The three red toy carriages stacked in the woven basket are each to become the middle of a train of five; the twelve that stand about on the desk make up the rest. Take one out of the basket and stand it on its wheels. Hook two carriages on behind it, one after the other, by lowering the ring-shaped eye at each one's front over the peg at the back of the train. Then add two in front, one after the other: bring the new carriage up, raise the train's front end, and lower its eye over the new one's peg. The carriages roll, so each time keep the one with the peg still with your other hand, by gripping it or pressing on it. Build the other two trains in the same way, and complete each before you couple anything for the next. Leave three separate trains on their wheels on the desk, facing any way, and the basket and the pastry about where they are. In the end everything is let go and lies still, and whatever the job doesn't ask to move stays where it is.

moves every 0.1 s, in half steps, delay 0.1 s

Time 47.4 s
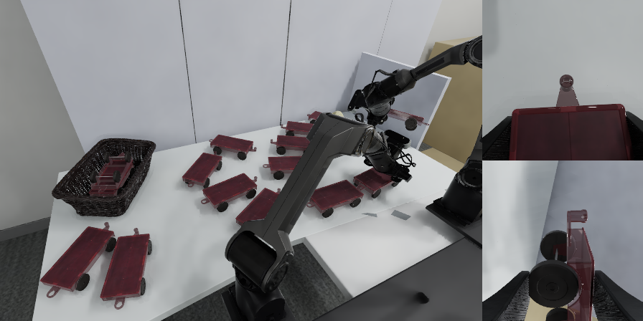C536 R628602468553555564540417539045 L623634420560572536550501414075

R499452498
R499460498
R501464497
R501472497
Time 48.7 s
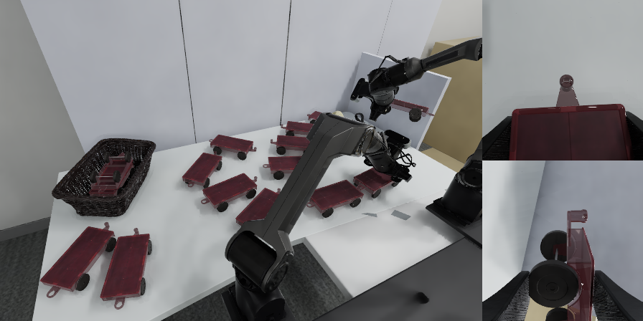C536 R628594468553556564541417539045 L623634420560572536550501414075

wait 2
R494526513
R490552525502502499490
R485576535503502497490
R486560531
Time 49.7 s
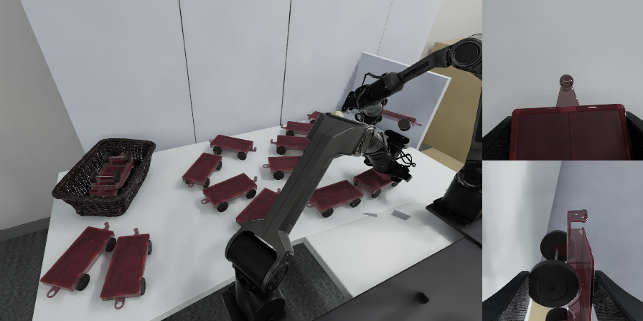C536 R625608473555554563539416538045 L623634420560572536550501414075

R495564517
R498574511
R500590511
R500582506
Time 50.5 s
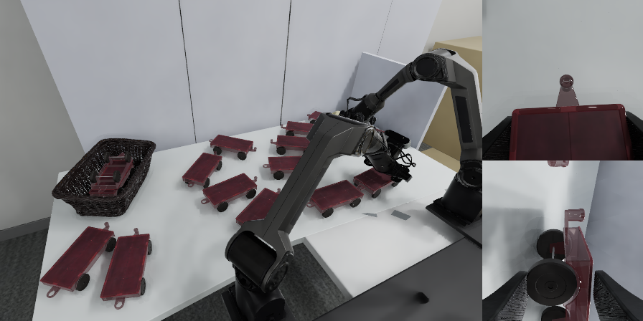C536 R623627477555554564540416537052 L623634420560572536550501414075

R509518495
R509518495
R508518493
R506516493496500500513
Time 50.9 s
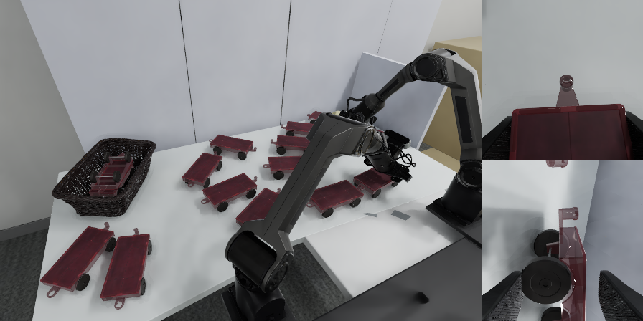C536 R623627477555554564540416537055 L623634420560572536550501414075

R503510497496500500513
R502506499498500501507
hold
hold
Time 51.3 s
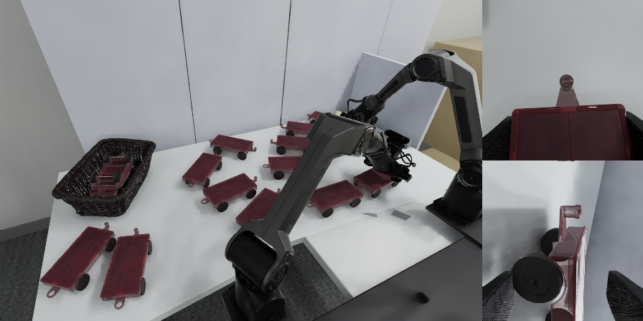C536 R624629477555555563540417538068 L623634420560572536550501414075

hold
R496496495
R492492490
R488488485
R487484483
R486480484
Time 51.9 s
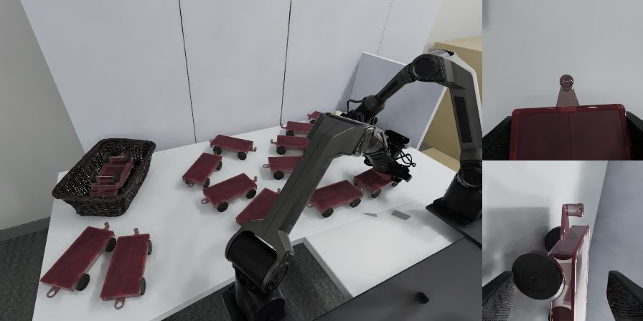C536 R623629476555556563540417539068 L623634420560572536550501414075

R487476483
R486468480
R485460478
R482450475
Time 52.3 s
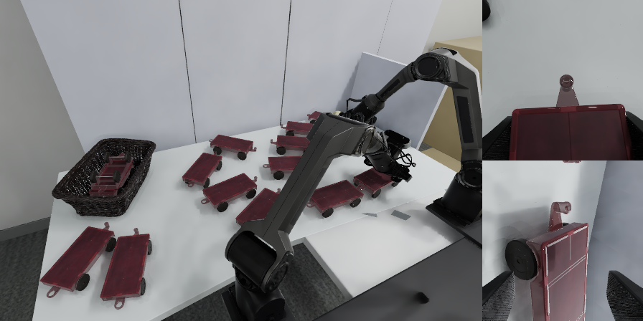C536 R620626473554556563540417539068 L623634420560572536550501414075

R481444471
R478442470
R478442470
R484458480
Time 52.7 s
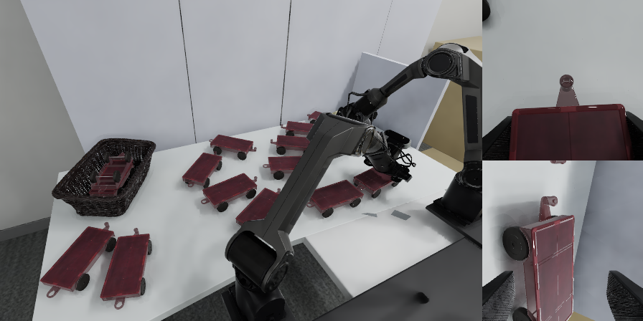C536 R617619469555555563540417539068 L623634420560572536550501414075

R490472491
R495482498
R496486500
R494486500
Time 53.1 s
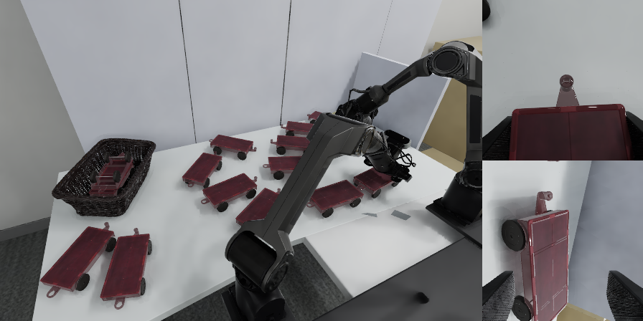C536 R616616467555555563539417539068 L623634420560572536550501414075

R494488500
R496492501
hold
hold
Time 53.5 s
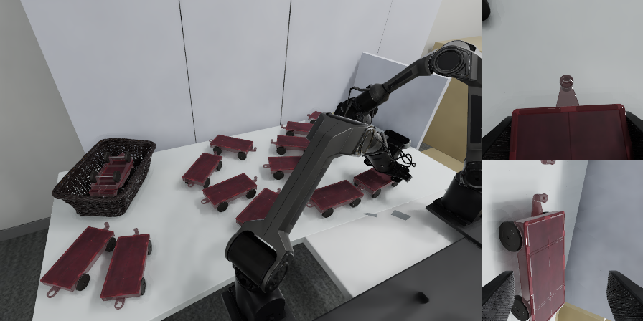C536 R616615467555555563540416538068 L623634420560572536550501414075

hold
hold
R513504500487508500526
R525506499475514501526
R538508499465518502513
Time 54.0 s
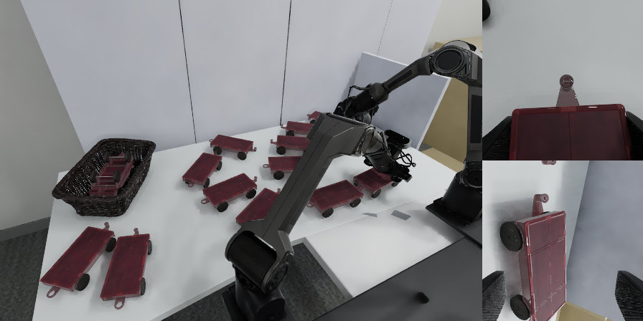C536 R616615467556557560541418540086 L623634420560572536550501414075

R544510499459520505500
R544512497457518510500
R541512495458516513500
R537514495458512518500
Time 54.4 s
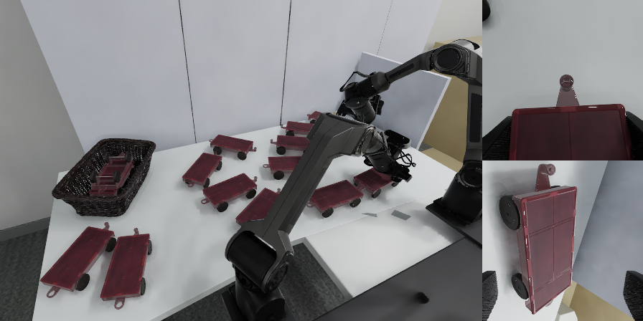C536 R622616467559570540549430552093 L623634420560572536550501414075

R533514496459510522500
R530512500460508525500
R529512502464506528500
R525512504467502531500
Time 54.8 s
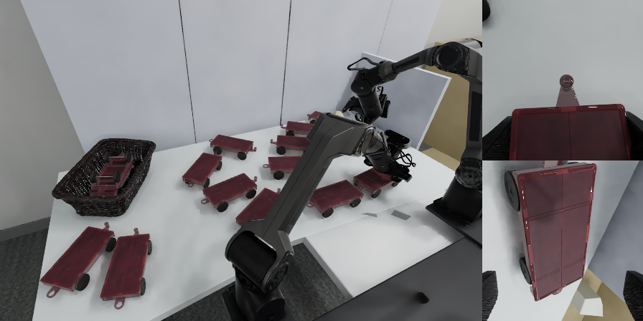C536 R628617467552584518560449562093 L623634420560572536550501414075

R523514504470502535500
R514512503479500525500
R511510507483498523500
R509512507485498523500
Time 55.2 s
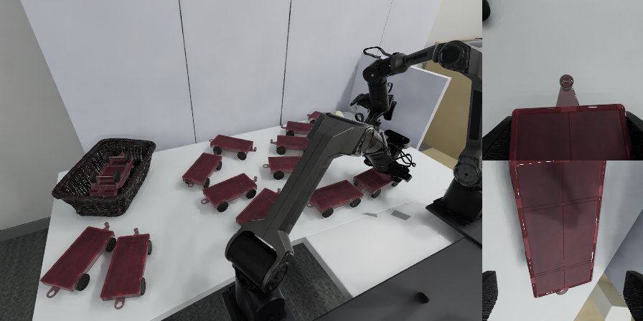C536 R632618468537593504568469566093 L623634420560572536550501414075

R510514509486496525500
R511514507489498517500
R509516507492496518500
R510516509495496521500
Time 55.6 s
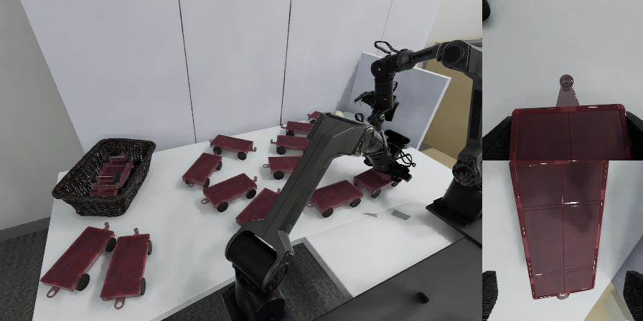C536 R633618469526596499570482569093 L623634420560572536550501414075

R509516512496496523500
R505512513499496515500
R500510513501498508500
R500510511
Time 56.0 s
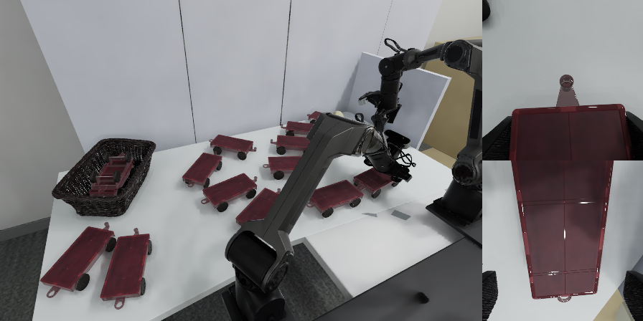C536 R635619469517598495571491570093 L623634420560572536550501414075

R499510509
R499510509
R499510509
R501508508
R500506506
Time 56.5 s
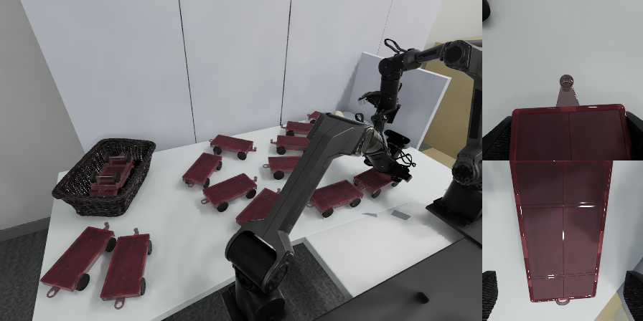C536 R635620470517598495570491571093 L623634420560572536550501414075

R500502504
hold
hold
hold
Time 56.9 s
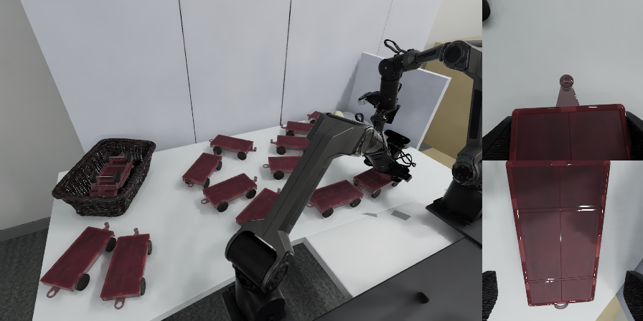C536 R635620470516599496570491570093 L623634420560572536550501414075

hold
R502520499
R504538500
R506550500
R507554495498502501500
R506552493
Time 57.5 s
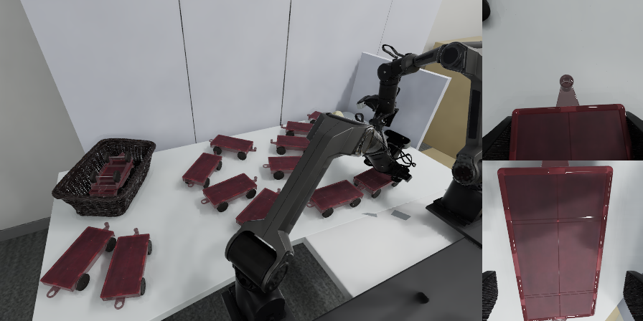C536 R635625471516599497570491571093 L623634420560572536550501414075

R507550495
R505548496
R505546496
R504530494
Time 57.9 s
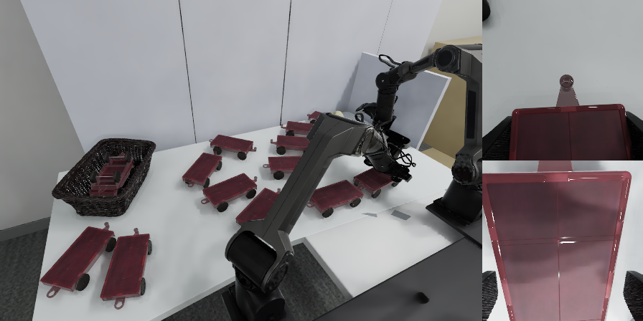C536 R635633472515599497570492571093 L623634420560572536550501414075

R506516493
R506508493
R506504493
R505502492499502496469
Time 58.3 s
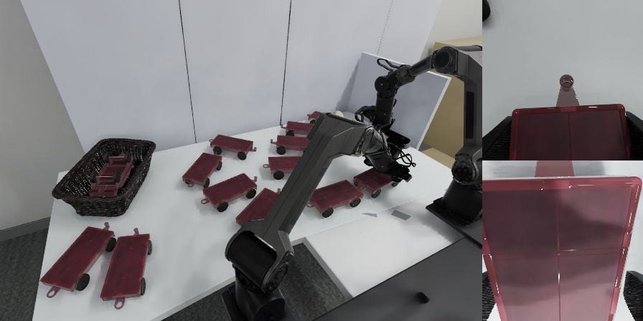C536 R635635472514599497570492571093 L623634420560572536550501414075

R505500492499502496469
R504498492499502498483
R504496492499500498489
R504476492499500498489
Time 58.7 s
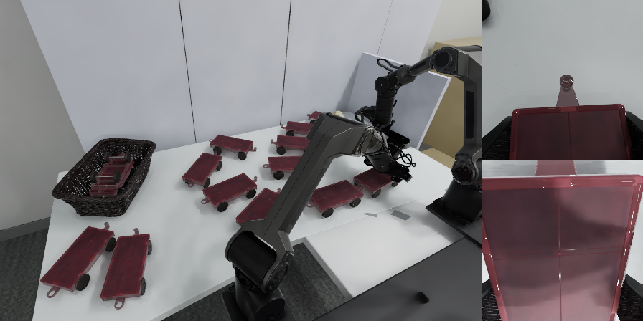C536 R635636472515599497571492570074 L623634420560572536550501414075

R504458492499500498489
R504442488499508498490
R505432483499516498490
R505446475500530500490
R505462468500542500490
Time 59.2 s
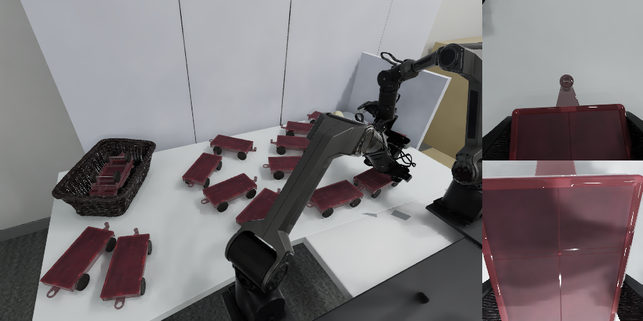C536 R636629470516599496574491567074 L623634420560572536550501414075

R507476461500550500490
R507484455498552501490
R509486454496552501490
R509486454498552501490
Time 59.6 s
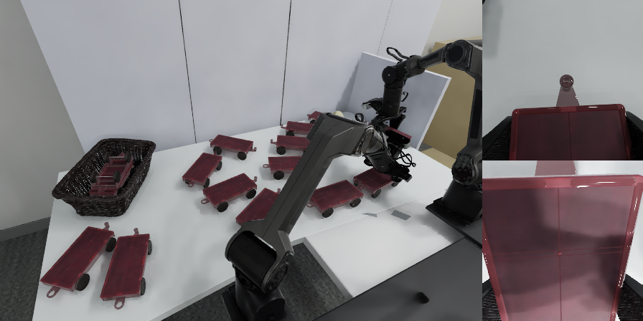C536 R637626466514599493588491546074 L623634420560572536550501414075

R507486455498552501490
R506486453498552501490
R507486455498552501490
R507486455498552501490
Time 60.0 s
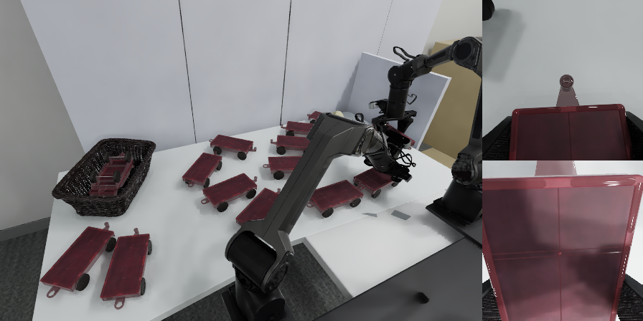C536 R638625459511599489598491519074 L623634420560572536550501414075

R505486456498552501490
R504486454498552501490
R504488454498552501490
R505488456498552501490
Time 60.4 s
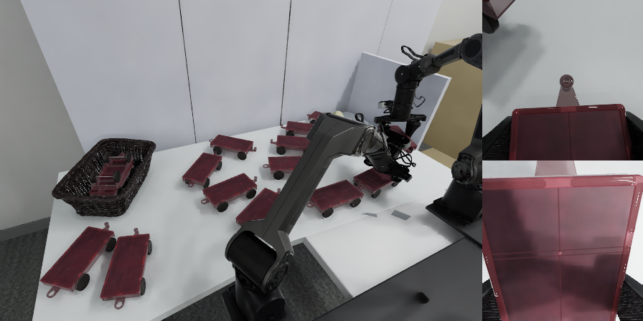C536 R639623453507599486599492491074 L623634420560572536550501414075

R504488458498552501490
R504488458498552501490
R504488458500552500490
R504488458500552500490
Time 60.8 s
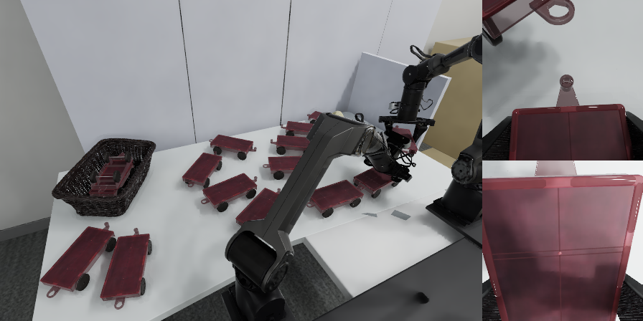C536 R640622447503599484593491464074 L623634420560572536550501414075

R501498463500548500490
R501508468501542502490
R501508478501528502490
R500510487501516502490
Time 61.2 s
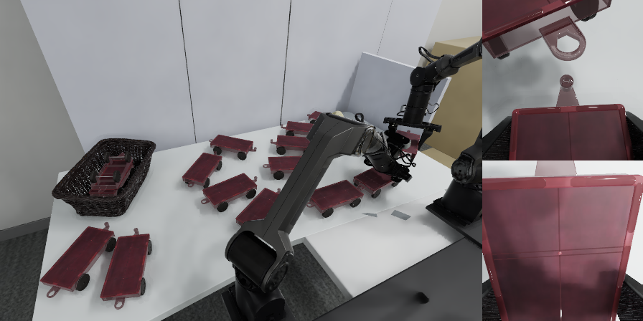C536 R641623441499598483581491442074 L623634420560572536550501414075

R498512494502508499490
R498514494
R498516494
R500516494
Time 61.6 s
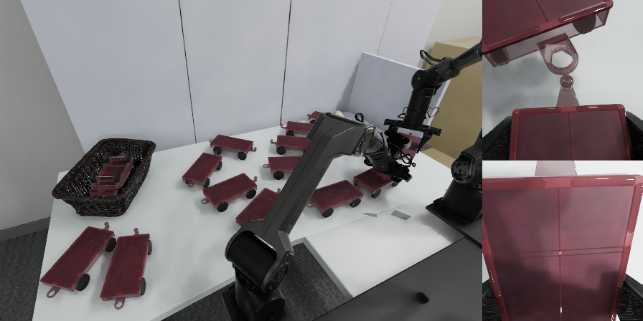C536 R641625441498599485578492438074 L623634420560572536550501414075

R500518494
R497518492
R497512492
R497508492
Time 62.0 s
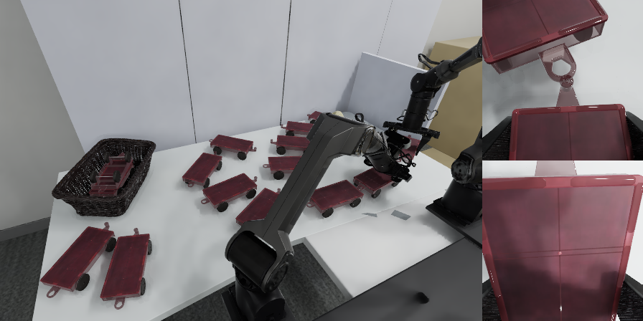C536 R641627441498599485578492437074 L623634420560572536550501414075

R498504494
R499504492
R499502492
R497502492
R498502494
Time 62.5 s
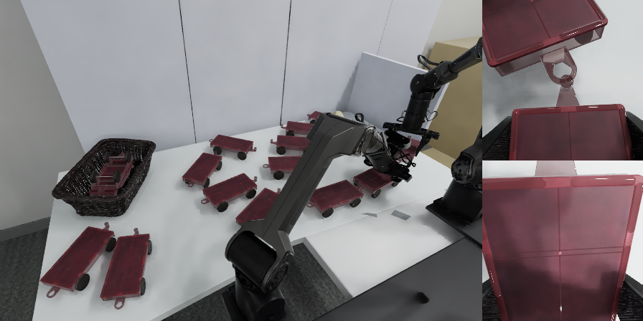C536 R641628440498599485578492437074 L623634420560572536550501414075

R499500496
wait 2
R506506498
R511512496
R510516498
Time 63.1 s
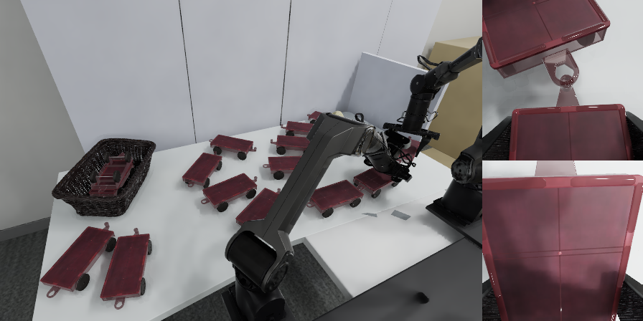C536 R641628440498599484577492437074 L623634420560572536550501414075

R507518502
R504516505
R501514504
R503512503
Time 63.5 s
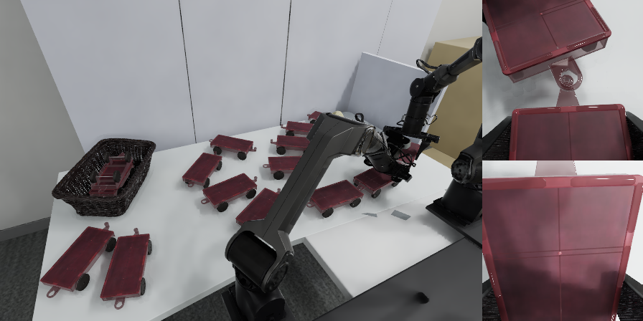C536 R642631439498599484577491437074 L623634420560572536550501414075

R503510503
R503510503
R503510503
R503512503
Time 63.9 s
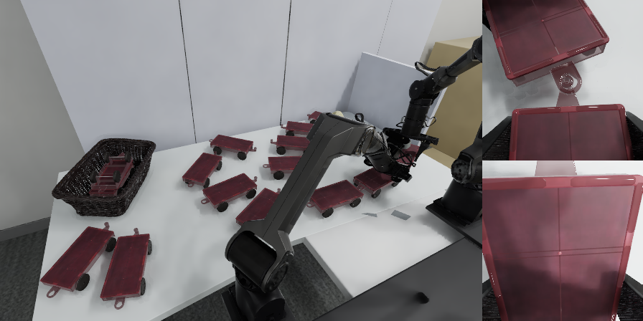C536 R642632439498599484577491437074 L623634420560572536550501414075

R503512503
R503514501
R503516501
R503512501
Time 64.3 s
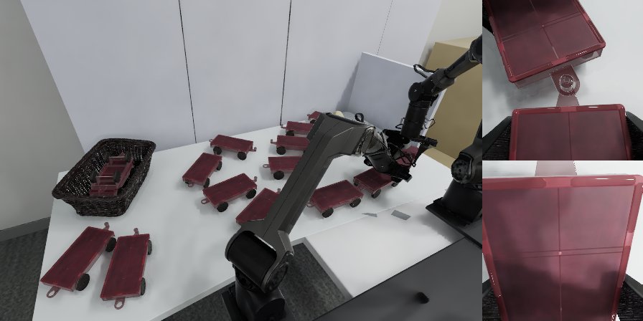C536 R642634440498599484577491437074 L623634420560572536550501414075

R503506501
hold
hold
hold
R501500502500498500521 L500498500500500500520
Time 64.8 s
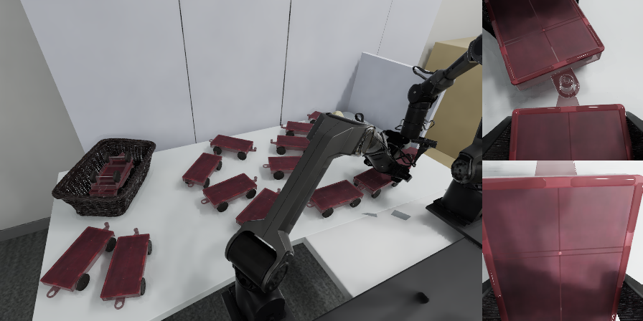C536 R642635440498599484577491437074 L623634420560572536550501414075

R501498502500498500521 L500496500500500500520
R499476503500498500514 L500474500500500500513
R498454505 L500452500
R494436507501498502500 L493436498
